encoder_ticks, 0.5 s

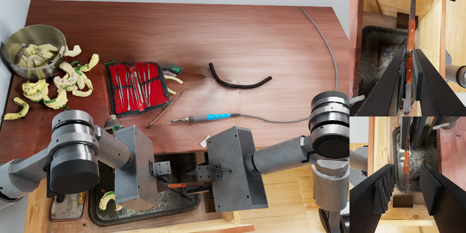R joints 149 -71 -89 -90 68 119 -34, 376 -159 100, 0 49 -87, 100 0 0, 33. L joints 6 104 -53 -53 -67 89 10, 378 -86 68, -15 -42 -90, -98 -5 19, 8. Camera 298 -62 623, 41 -11 -90, -8 -99 9
3745,1236,1037,1021,2827,3403,1664,33,2116,3235,1441,1440,1280,3058,2157,8

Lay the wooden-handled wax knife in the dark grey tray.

3708,1206,997,1036,2787,3338,1632,22,2116,3235,1441,1440,1280,3058,2157,3
